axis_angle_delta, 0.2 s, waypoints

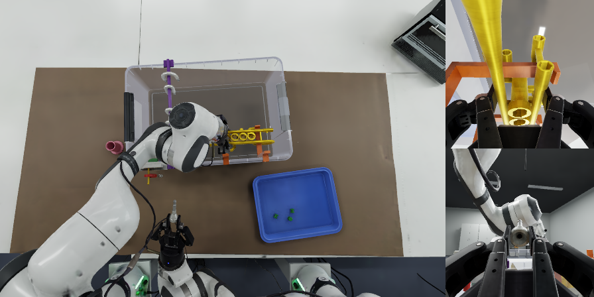R 329 144 240, 84 -11 52, -14 -99 2, 27. L 606 -26 90, 1 -36 -93, 100 9 -2, 57. Camera 460 4 891, 13 -1 -99, 1 -100 1

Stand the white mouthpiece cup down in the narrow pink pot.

right position: 0.0 0.0 0.0; gripper: 0.0
left position: 0.3 -0.2 -1.0; rotation: -0.89 -0.08 0.44 1.0; gripper: 1.6
